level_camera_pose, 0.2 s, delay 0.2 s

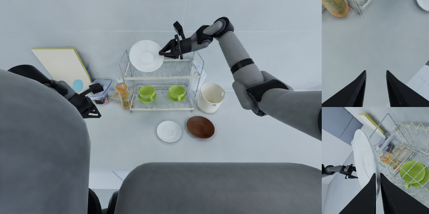R 3 206 549, -94 32 15, 34 68 65, 7. L -293 393 338, 32 93 20, 67 -7 -74, 34. Base. Camera 563, 0 72 70, 100 0 0
R501551387406532515534568565007 L427598335532593520567493426034 B500500500

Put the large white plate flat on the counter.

R499559373406534500526573564000 L427598335532593520567493426035
